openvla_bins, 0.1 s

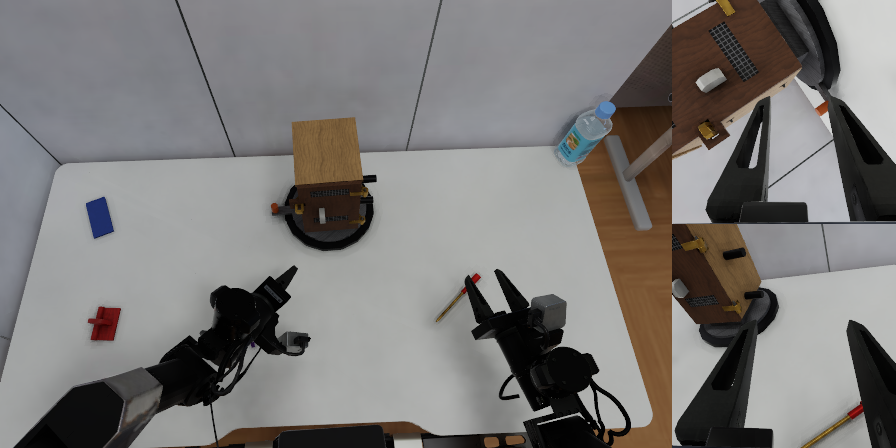R 241 91 728, -32 -82 47, 92 -14 37, 56. L -89 95 819, 46 -50 73, -54 50 68, 37. Camera 879, -1 -42 -91

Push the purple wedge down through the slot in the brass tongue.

128 128 128 128 128 128 151 124 135 128 124 116 134 98
